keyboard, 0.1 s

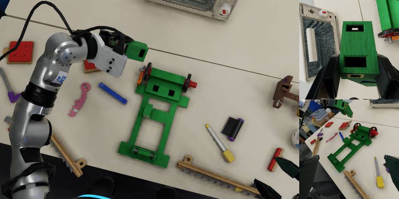R 241 590 8, -67 25 70, 71 46 53, 81. L -54 629 299, 69 65 31, -36 69 -63, 37. Camera 808, 0 97 26, 100 0 0

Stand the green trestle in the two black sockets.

L> d10 f4 s6 k3 e1 l2 x37
